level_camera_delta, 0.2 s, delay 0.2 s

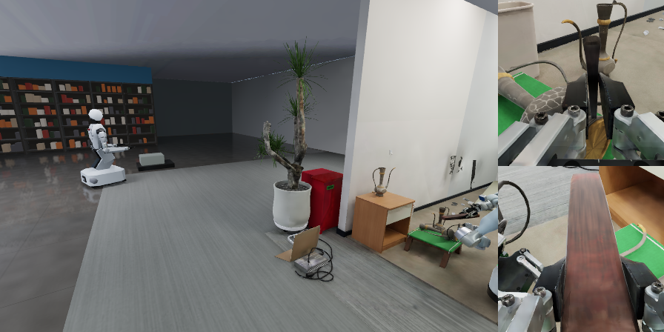R 1785 886 1807, -86 50 -3, -3 0 100, 40. L 1787 980 1797, 31 15 94, 95 -1 -32, 10. Camera 1271, 0 24 97, 100 0 0

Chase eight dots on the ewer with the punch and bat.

R499512498500500500460 L497500503500499500490
